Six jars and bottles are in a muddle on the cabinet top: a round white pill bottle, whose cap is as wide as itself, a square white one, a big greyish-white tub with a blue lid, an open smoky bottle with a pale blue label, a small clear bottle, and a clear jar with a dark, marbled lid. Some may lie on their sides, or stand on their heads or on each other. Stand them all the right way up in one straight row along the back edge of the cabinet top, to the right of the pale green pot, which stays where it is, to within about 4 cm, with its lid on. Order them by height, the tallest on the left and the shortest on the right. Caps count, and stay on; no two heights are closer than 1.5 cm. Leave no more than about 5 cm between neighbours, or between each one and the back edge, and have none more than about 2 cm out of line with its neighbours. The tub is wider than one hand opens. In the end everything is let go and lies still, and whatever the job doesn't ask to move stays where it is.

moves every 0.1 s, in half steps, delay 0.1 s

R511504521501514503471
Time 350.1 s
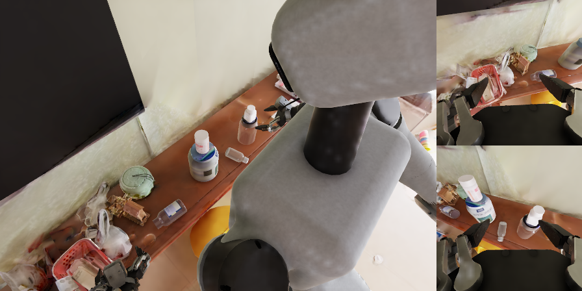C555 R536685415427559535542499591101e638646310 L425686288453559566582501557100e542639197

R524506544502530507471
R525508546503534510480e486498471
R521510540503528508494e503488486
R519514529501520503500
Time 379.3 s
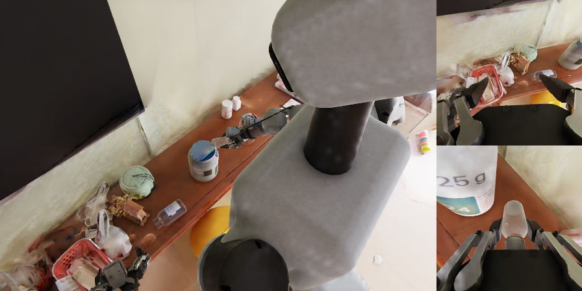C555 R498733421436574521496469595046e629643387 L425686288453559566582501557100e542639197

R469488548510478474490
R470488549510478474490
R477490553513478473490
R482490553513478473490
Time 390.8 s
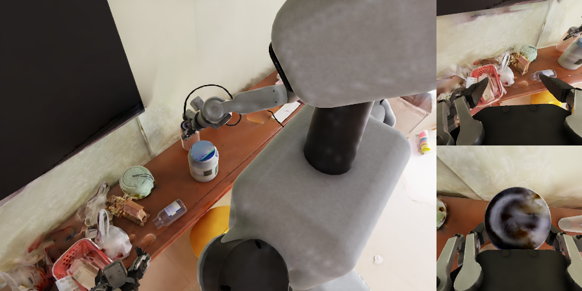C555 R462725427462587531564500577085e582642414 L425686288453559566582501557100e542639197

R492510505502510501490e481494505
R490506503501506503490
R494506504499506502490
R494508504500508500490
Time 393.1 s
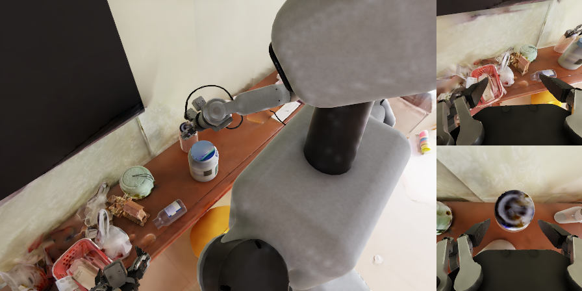C555 R465717423462586535569500572099e584640415 L425686288453559566582501557100e542639197

R525440469506484507485
R528442468506486507485
R533446465506486507488
R535448464503484508500
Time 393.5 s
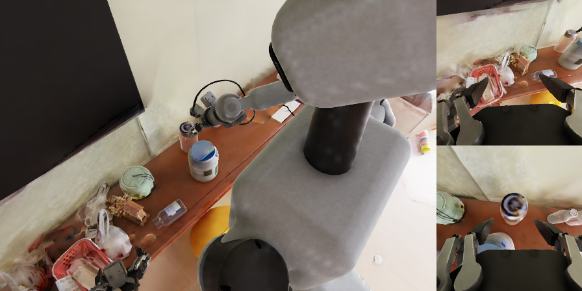C555 R471705418455582536562500579087e594633417 L425686288453559566582501557100e542639197

R542458463503486508500
R549466461506486507500
R554480454504484506500
R559490454502486505500
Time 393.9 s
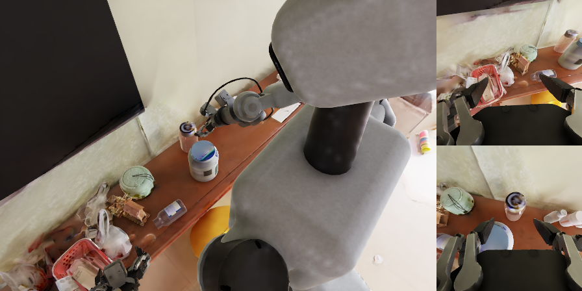C555 R479697412447578534553500585084e606625416 L425686288453559566582501557100e542639197

R560496455502486505500
R559500452502486507500
R563510454502486507500
R563520454502486505500
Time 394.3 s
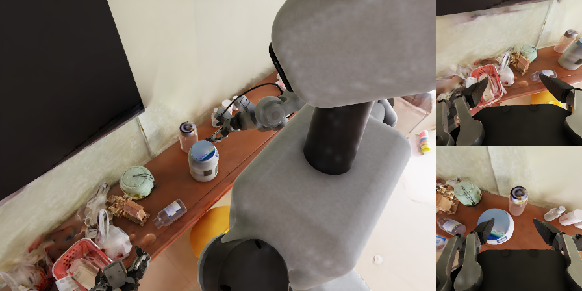C555 R490695404438573530544500590084e619614413 L425686288453559566582501557100e542639197

R559536459502488505500
R554546461500488504500
R549560468499486502500
R543564478500488504500
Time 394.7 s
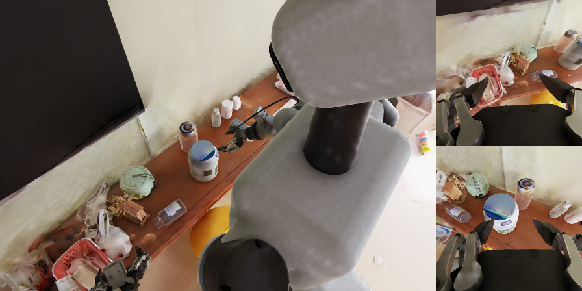C555 R499700396431568525534500594084e626606409 L425686288453559566582501557100e542639197

R538570485502488505500
R536576484502488505500
R529576486500488504500
R527576487500488504500
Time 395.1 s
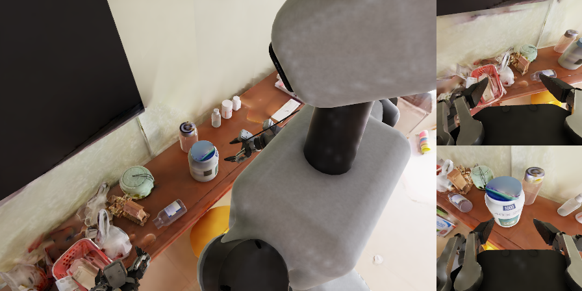C555 R505712392425564519525500597084e627608409 L425686288453559566582501557100e542639197

R517546496501494503500e503524493
R515544495500494500500e504526491
R507542494500492504500
R510546495500494504500
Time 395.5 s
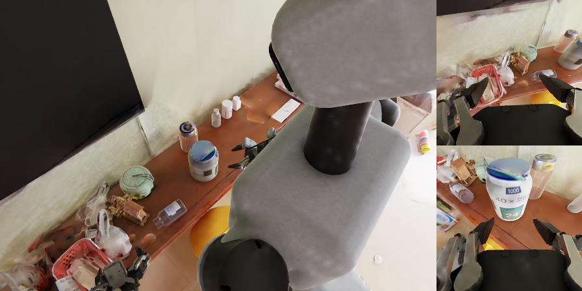C555 R507722390422561514518500598084e626613408 L425686288453559566582501557100e542639197

R507530498
R501524498500496500500
R493520497501494503500
R492520499
